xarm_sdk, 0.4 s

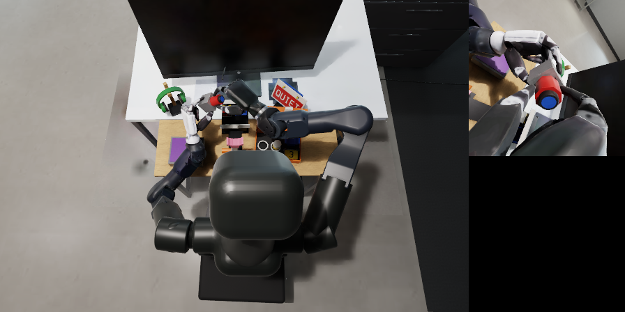R 440 90 364, 20 76 -61, 70 32 63, 34, tips 16 92 172, 17 141 186, 0 92 117, -19 97 119, -36 103 117. L 452 127 328, 57 -73 38, 26 60 76, 45, tips -4 88 165, -3 150 177, 10 97 113, 24 100 112, 41 104 109. Camera -16 19 1138, 31 1 -95, 0 -100 -1
right.set_servo_cartesian([440.4, 89.7, 363.8, 134.2, -28.2, 140.5])
right.set_gripper_position(295)
right.move_thumb(15.7, 91.6, 171.6)
right.move_index(16.8, 141.5, 186.5)
right.move_middle(0.0, 92.2, 116.8)
right.move_ring(-18.6, 97.0, 119.5)
right.move_little(-35.9, 102.9, 116.5)
left.set_servo_cartesian([451.7, 126.7, 328.5, 63.1, 31.9, 23.0])
left.set_gripper_position(400)
left.move_thumb(-4.1, 88.4, 165.0)
left.move_index(-3.3, 150.5, 176.6)
left.move_middle(9.7, 96.9, 112.6)
left.move_ring(24.4, 100.0, 112.0)
left.move_little(41.2, 103.7, 108.6)

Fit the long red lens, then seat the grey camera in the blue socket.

right.set_servo_cartesian([439.1, 84.2, 370.4, 134.3, -27.4, 140.9])
right.set_gripper_position(0)
right.move_thumb(16.2, 91.5, 171.7)
right.move_index(16.7, 141.0, 186.4)
left.set_servo_cartesian([451.8, 129.0, 329.6, 62.7, 32.5, 23.8])
left.set_gripper_position(0)
left.move_thumb(-4.2, 88.1, 165.1)
left.move_little(41.2, 103.7, 108.5)
